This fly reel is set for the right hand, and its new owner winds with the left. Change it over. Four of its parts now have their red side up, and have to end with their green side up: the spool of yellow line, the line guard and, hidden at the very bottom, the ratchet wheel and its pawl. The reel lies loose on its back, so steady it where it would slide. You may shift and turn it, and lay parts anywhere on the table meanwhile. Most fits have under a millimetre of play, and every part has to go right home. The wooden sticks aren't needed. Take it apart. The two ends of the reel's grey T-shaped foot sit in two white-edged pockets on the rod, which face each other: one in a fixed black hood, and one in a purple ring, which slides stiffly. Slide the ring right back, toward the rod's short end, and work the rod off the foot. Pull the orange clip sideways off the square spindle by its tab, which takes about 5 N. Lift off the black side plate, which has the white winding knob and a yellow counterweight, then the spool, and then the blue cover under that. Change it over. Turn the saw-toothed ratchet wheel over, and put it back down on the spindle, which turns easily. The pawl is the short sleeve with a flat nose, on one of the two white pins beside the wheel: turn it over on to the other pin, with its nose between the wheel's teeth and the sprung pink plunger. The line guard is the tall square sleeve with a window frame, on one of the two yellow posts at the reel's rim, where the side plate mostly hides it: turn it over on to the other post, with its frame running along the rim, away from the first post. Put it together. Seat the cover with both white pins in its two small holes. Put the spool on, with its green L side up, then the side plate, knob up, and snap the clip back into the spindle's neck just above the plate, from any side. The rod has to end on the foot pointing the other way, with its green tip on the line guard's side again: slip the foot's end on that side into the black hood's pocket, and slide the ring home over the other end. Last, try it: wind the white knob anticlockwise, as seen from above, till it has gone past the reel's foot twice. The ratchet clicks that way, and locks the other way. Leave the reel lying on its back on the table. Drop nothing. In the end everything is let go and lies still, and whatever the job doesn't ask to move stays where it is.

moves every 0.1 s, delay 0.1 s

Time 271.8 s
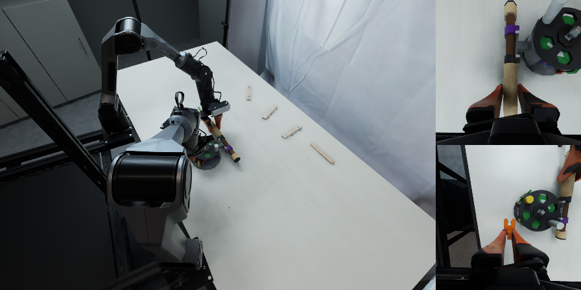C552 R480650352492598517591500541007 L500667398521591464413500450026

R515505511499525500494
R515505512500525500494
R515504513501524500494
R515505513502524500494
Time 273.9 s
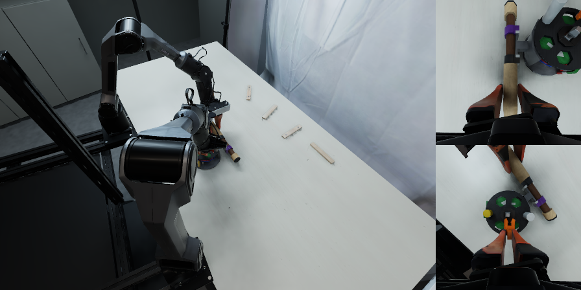C552 R491653360504598521598500481007 L500667398521591464413500450026

hold
hold
hold
hold
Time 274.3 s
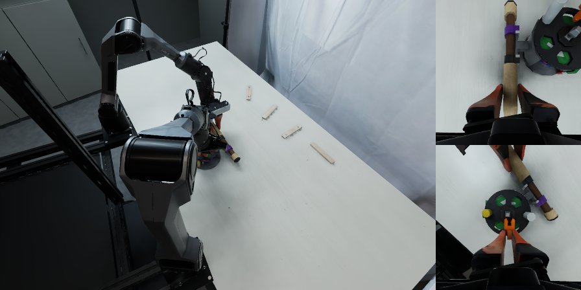C552 R491654360504598520598500481007 L500667398521591464413500450026

R498501500500501500494
R497503500499502500494
R496504501499503500494
R495505501500503501494
R496504502
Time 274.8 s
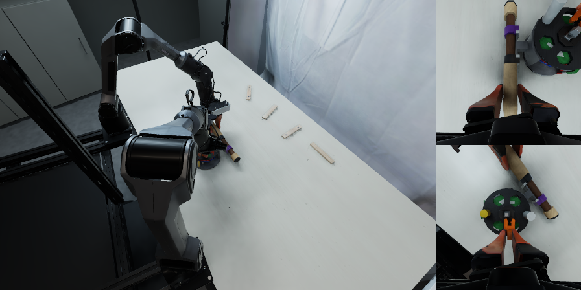C552 R491655360505598519598500478007 L500667398521591464413500450026

R496503502
R497503501
R497503500
R498502503
